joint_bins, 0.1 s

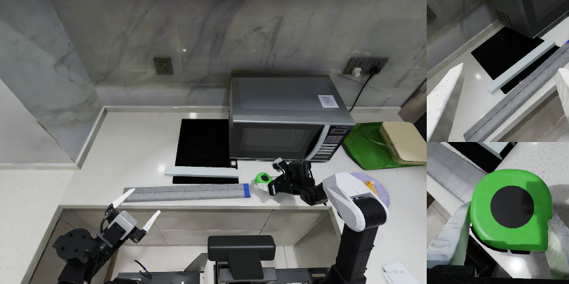R joints 11 117 -41 -30 30 -6, 384 -160 86, 50 62 -61, 60 -75 -27, 66. L joints -7 45 -32 -3 -24 26, 179 242 332, 85 -50 -16, -52 -74 -44, 84. Camera -62 58 885, 64 -1 -77, -1 -100 0

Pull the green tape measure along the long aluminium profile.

125 135 109 153 150 110 63 123 149 113 126 119 142 196
